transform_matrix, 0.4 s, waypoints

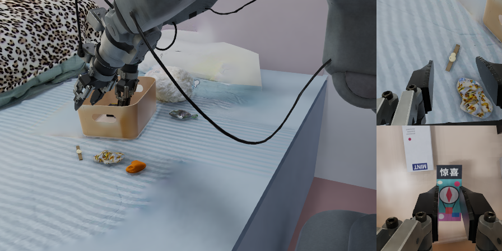R 650 9 48, 23 3 -97, 10 -100 0, 21. L 583 253 166, 62 -17 -77, -26 -97 0, 42. Camera -35 964 499, 40 -83 -39, -90 -43 0
right matrix: 0.969 0.095 0.226 0.650 0.092 -0.995 0.026 0.009 0.227 -0.004 -0.974 0.048; gripper: 0.021
left matrix: 0.744 -0.262 0.615 0.583 -0.199 -0.965 -0.170 0.253 0.638 0.004 -0.770 0.166; gripper: 0.042

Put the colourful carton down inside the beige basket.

right matrix: 0.970 0.086 0.228 0.653 0.084 -0.996 0.020 0.006 0.229 0.000 -0.973 0.022; gripper: 0.010
left matrix: 0.745 -0.262 0.614 0.583 -0.199 -0.965 -0.171 0.253 0.637 0.005 -0.771 0.166; gripper: 0.043
